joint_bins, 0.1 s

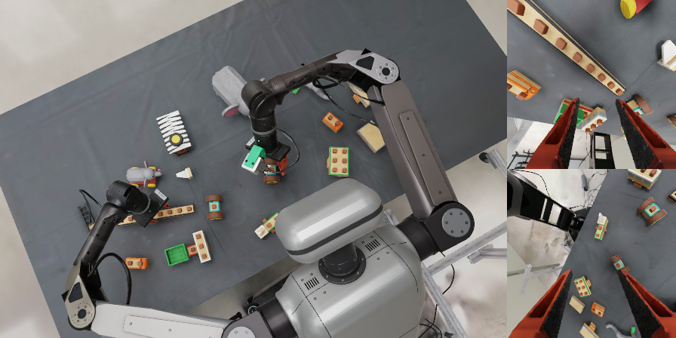R joints 48 168 -82 37 -87 -31, 321 -14 270, -52 11 -85, 78 46 -42, 65. L joints -29 125 -75 -1 82 -72, 386 333 101, -16 -10 -98, 37 -93 4, 50. Camera 151 139 1281, 18 -10 -98, -49 -87 0

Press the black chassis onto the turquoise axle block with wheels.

128 128 128 128 128 128 170 128 127 124 126 127 128 132
